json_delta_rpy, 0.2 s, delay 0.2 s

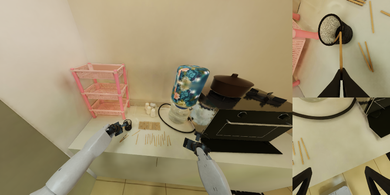R 481 -312 189, 55 -25 -79, -45 -89 -3, 89. L 639 294 164, 61 -6 -79, -72 -46 -52, 4. Base. Camera 154 59 853, 83 -1 -56, 0 -100 2

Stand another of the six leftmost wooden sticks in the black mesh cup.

{"left": {"position": {"x": 11.7, "y": 3.9, "z": 14.9}, "rotation": {"roll": 0.8, "pitch": -0.9, "yaw": -0.1}, "grip": 0.00}, "base": {"forward": 0.1, "left": 0.0, "turn_left": -0.1}}
